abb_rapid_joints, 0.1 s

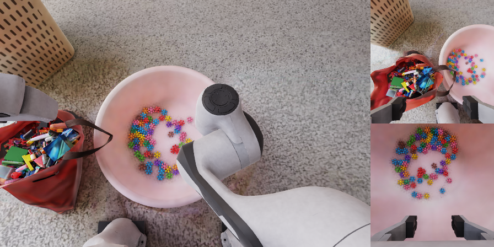R joints 22 -19 0 -159 -3 141 -11, 351 -86 222, 4 -3 -100, 99 -16 4, 48. L joints 6 -40 8 -140 6 102 57, 331 335 443, 2 1 -100, 0 -100 -1, 77. Camera 190 -10 871, 27 -1 -96, -2 -100 0
T_ROB_R: MoveAbsJ [22.1,-19.0,0.4,-158.6,-2.8,140.9,-10.9], vmax, fine, tool0;
T_ROB_R: g_MoveTo 48.0;
T_ROB_L: MoveAbsJ [6.5,-40.1,8.3,-140.2,5.8,101.8,57.0], vmax, fine, tool0;
T_ROB_L: g_MoveTo 77.4;

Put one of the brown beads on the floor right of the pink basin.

T_ROB_R: MoveAbsJ [28.6,-5.4,-1.2,-153.1,-3.5,147.5,-39.2], vmax, fine, tool0;
T_ROB_R: g_MoveTo 41.0;
T_ROB_L: MoveAbsJ [6.5,-39.0,8.7,-139.3,6.7,100.6,58.3], vmax, fine, tool0;
